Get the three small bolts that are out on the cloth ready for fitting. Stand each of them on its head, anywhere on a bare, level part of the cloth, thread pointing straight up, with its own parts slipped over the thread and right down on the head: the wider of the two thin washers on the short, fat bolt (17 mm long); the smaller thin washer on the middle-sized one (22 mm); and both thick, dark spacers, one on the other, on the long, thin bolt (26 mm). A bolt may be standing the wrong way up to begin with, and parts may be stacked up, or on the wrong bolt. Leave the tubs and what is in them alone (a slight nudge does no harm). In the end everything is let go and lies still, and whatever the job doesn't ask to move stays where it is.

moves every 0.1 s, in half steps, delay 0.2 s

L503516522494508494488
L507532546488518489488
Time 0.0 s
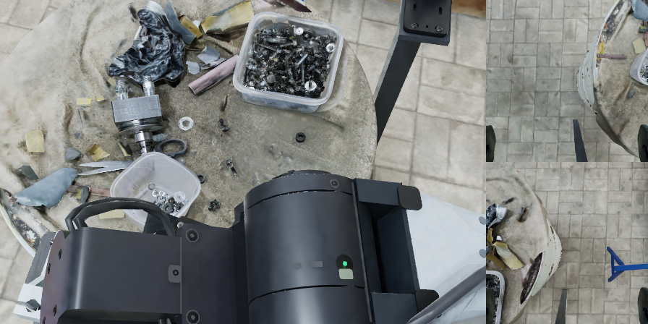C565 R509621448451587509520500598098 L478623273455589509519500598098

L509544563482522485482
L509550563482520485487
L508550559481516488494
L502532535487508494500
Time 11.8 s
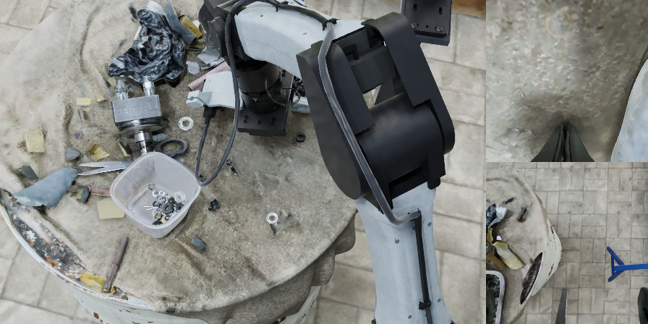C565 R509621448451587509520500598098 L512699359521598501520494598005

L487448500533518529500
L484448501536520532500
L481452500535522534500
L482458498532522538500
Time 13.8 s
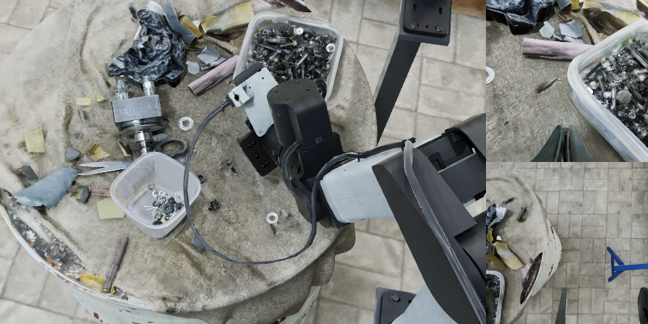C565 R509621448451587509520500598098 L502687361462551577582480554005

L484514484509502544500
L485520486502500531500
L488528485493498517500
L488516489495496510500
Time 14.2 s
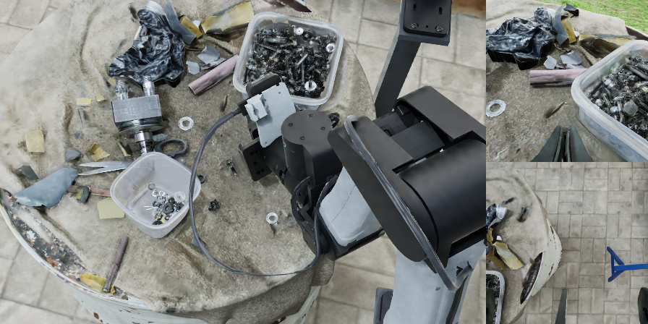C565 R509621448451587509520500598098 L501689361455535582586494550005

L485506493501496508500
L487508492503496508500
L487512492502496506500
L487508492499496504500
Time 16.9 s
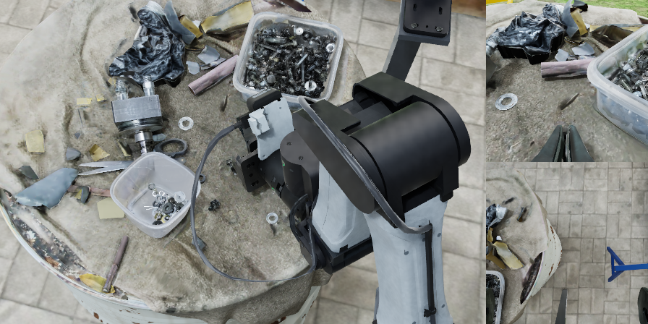C565 R509621448451587509520500598098 L498691360451530582585499552005

L499522504
L503524501497502499500
L503524497495502498500
L506528492492502496500
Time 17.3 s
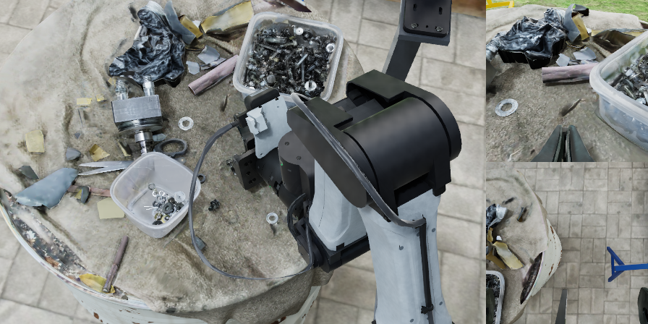C565 R509621448451587509520500598098 L497692361450529582585499552005

L509530489492502496500
L508530487490502497500
L509530489492502496500
L508526491492502496500
L506526494492502496500
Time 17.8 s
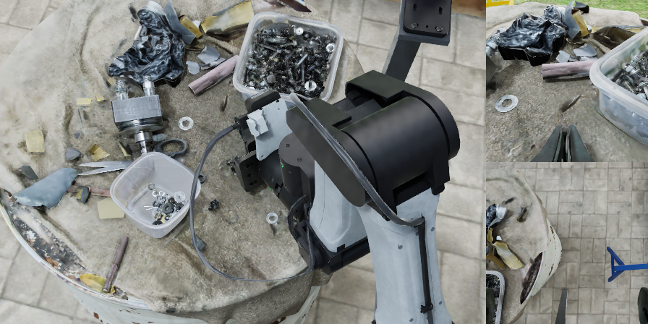C565 R509621448451587509520500598098 L498693360451530581585499552005

L506524494492502496500
L507524496495502498500
L507522496495502498500
L505516496
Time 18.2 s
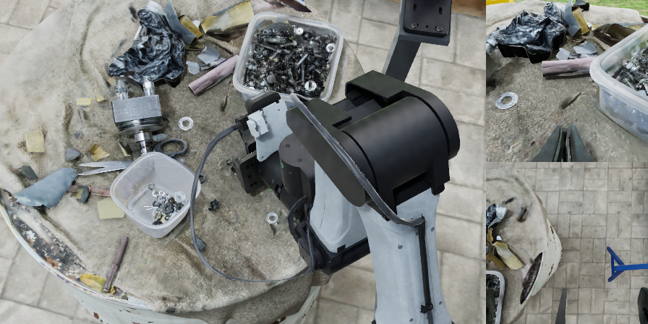C565 R509621448451587509520500598098 L498694359451532581585499552005

L502504499
hold
hold
L502502499500502500526
L502502499498502501526
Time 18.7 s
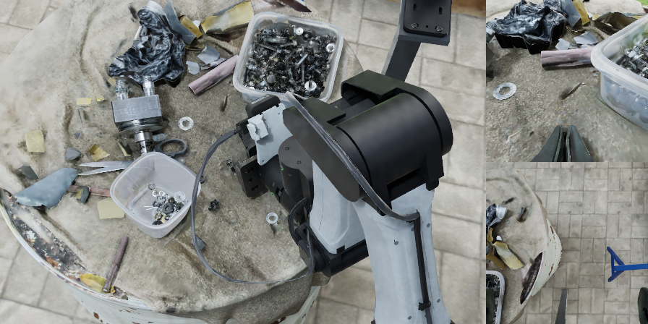C565 R509621448451587509520500598098 L498696359451533581585499552005

L500500500500502500513
L501496502
hold
hold
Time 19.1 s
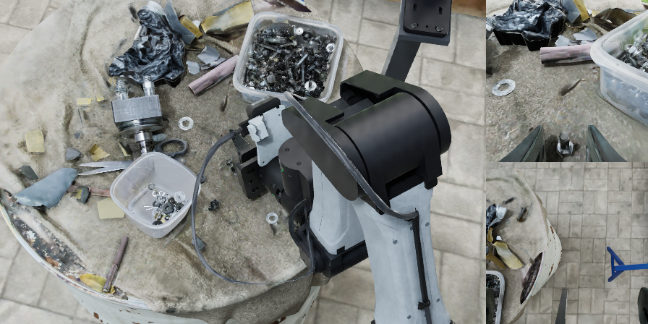C565 R509621448451587509520500598098 L499696359451534581586499552030

L498486505503500503500
L496474508506500504500
L494462508508500506500
L493450511511500507500
L492442501505500502500
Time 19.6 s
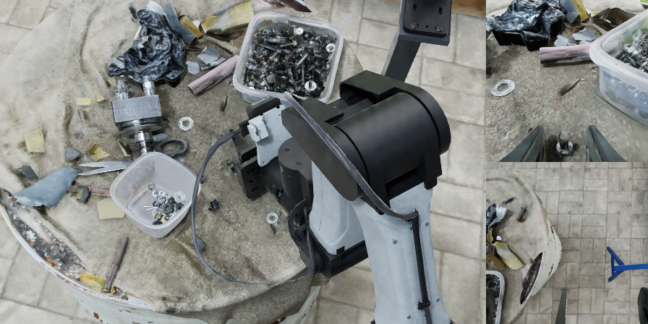C565 R509621448451587509520500598098 L499696359452533581586500551030

L491442486497502499500
L486450460492506494500
L486462448490510495500
L494476458492510496500
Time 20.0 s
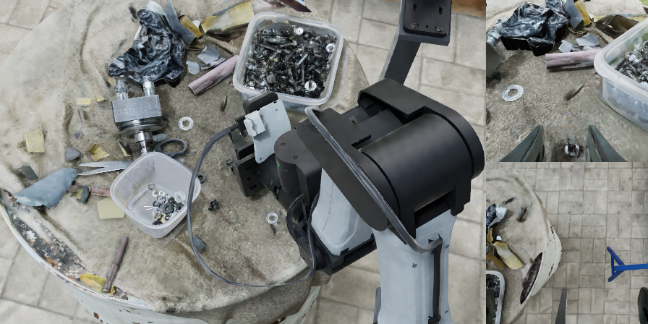C565 R509621448451587509520500598098 L496691353453541578585499552030

L500488470492514496500
L502496476492514496500
L500498475492512496500
L502494482496512499500
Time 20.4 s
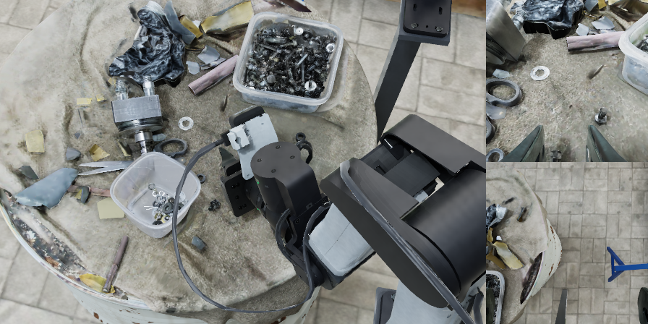C565 R509621448451587509520500598098 L495692347457549576587499550030

L501490491498510501500
L502492499501508504500
L502496506503506503500
L502502506503504503500
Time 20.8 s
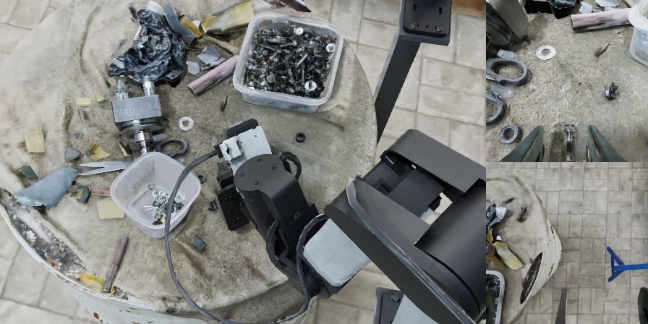C565 R509621448451587509520500598098 L495694343461553576589499546030

L503514501
L504520499
L503518497
L503512497
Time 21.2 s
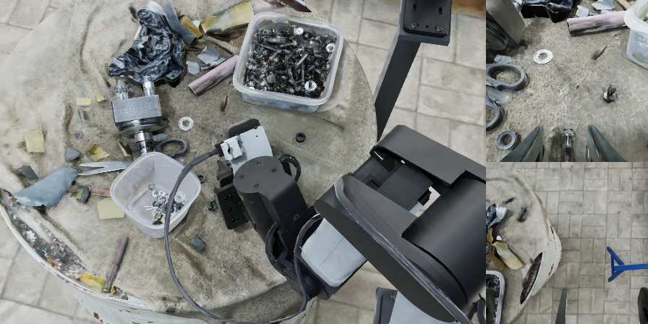C565 R509621448451587509520500598098 L495695344461551577589500545030

L502506499
hold
hold
L503504503
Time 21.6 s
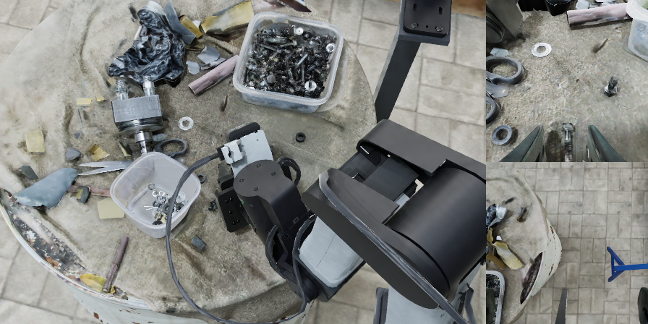C565 R509621448451587509520500598098 L495696344462551577589500545030

L506510504
L508512504
L506516500
L504516501
L504514501
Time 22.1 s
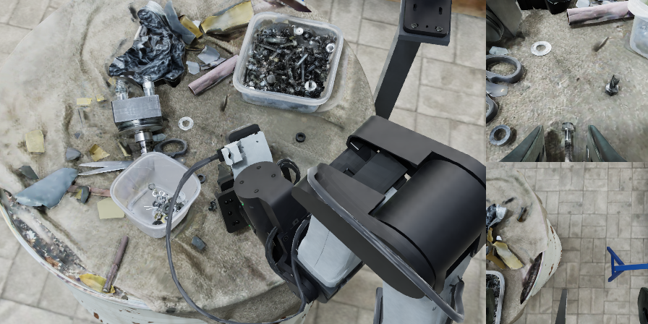C565 R509621448451587509520500598098 L495697344461550577589500545030

L504510501
L504502501
L504502501
L504502501
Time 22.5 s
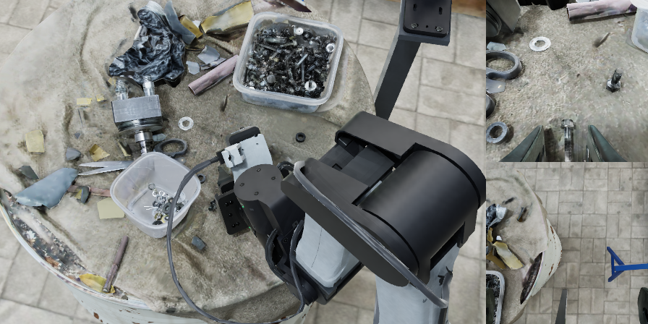C565 R509621448451587509520500598098 L495698344462550577589500545030

L504502501
L504502501
L504502501
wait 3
L502502499500498500469
L500502500500498500469
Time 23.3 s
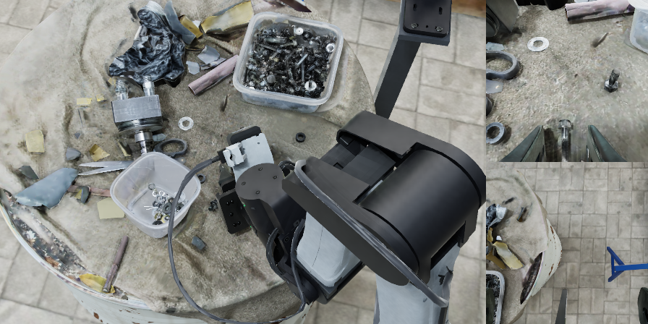C565 R509621448451587509520500598098 L495698344461550577589500545030

L499502498500500500491
L499504498
hold
L497502499
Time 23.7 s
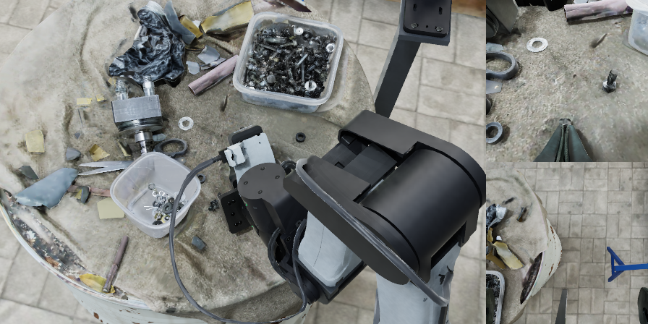C565 R509621448451587509520500598098 L495698345461550577589500545003

L490484508503500503497
L482464517508500506497
L484448520504498499497
L483434525501498491497
L486430522499496484497
L486428528500494481497
L486426532501492478497
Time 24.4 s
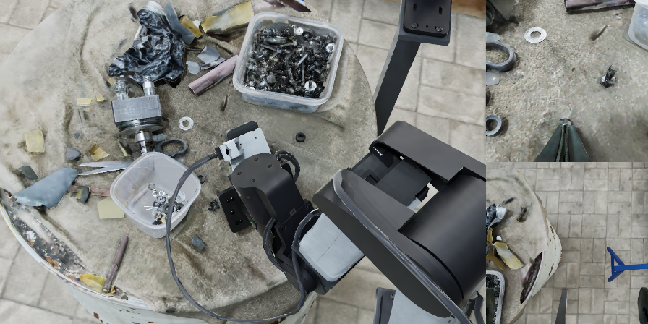C565 R509621448451587509520500598098 L497698343467562571588494547003

L489428536501492478497
L492430537500490477497
L492432539500490477497
L492434539498490475497
